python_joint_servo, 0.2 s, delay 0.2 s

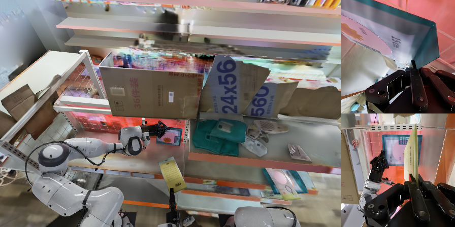R joints -4 -67 119 -146 -34 137 52, 176 41 113, 100 6 -4, -4 -1 -100, 8. L joints -115 -73 107 -141 32 190 118, 559 70 215, 41 -86 -31, 53 -5 84, 3. Camera -94 75 1138, 65 -1 -76, 2 -100 3
right.servo_j([-0.065, -1.172, 2.080, -2.555, -0.589, 2.399, 0.914])
right.gripper.move(0.008)
left.servo_j([-2.006, -1.280, 1.867, -2.463, 0.560, 3.308, 2.052])
left.gripper.move(0.003)

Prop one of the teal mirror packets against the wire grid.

right.gripper.move(0.000)
left.servo_j([-1.998, -1.292, 1.860, -2.458, 0.566, 3.295, 2.058])
left.gripper.move(0.018)
